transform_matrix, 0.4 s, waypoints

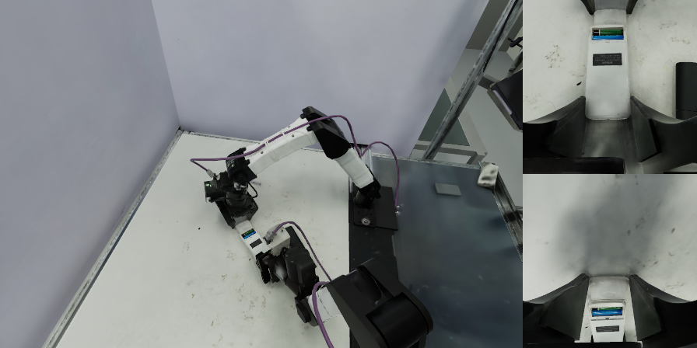R 400 -150 18, 16 -23 -96, -73 -68 4, 49. L 291 -34 19, 65 -66 -38, -71 -71 0, 54. Camera 234 381 826, 12 -67 -73, -98 -19 1
right matrix: 0.664 -0.730 0.164 0.400 -0.695 -0.683 -0.225 -0.150 0.276 0.036 -0.961 0.018; gripper: 0.049
left matrix: 0.270 -0.707 0.654 0.291 -0.264 -0.707 -0.656 -0.034 0.926 0.005 -0.377 0.019; gripper: 0.054

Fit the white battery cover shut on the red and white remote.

right matrix: 0.665 -0.726 0.176 0.399 -0.701 -0.688 -0.189 -0.145 0.258 0.002 -0.966 0.034; gripper: 0.038
left matrix: 0.326 -0.706 0.628 0.281 -0.332 -0.708 -0.623 -0.022 0.885 -0.005 -0.466 -0.006; gripper: 0.020
